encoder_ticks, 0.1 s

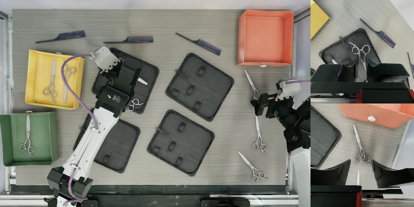R joints -22 112 74 -18 -20 -27, 441 -435 53, 61 13 -78, 19 -98 -1, 69. L joints -27 143 127 -45 -31 -57, 550 107 57, 59 27 -76, 59 -79 18, 22. Camera 450 -5 844, -3 -2 -100, 1 -100 2
1795,3323,2894,1839,1816,1743,69,1744,3676,3497,1537,1700,1395,22

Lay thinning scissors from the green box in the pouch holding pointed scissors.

1795,3323,2894,1839,1816,1743,69,1744,3680,3495,1535,1704,1398,0
